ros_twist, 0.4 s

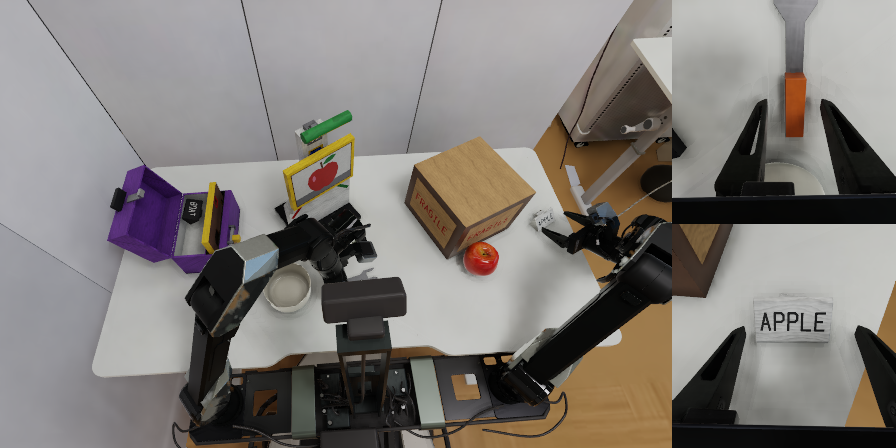R 362 -536 33, 80 43 -42, 48 -88 1, 86. L 240 40 35, 6 -20 -98, -97 -25 -1, 42. Camera -85 49 829, 52 -1 -86, -5 -100 -2

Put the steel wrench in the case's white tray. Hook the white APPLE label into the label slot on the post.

right_twist: {linear: {x: 0.043, y: 0.026, z: -0.028}, angular: {x: 0.00, y: 0.00, z: 0.00}}
right_gripper: {position: 0.086}
left_twist: {linear: {x: 0.002, y: -0.001, z: -0.019}, angular: {x: 0.00, y: 0.00, z: 0.00}}
left_gripper: {position: 0.042}
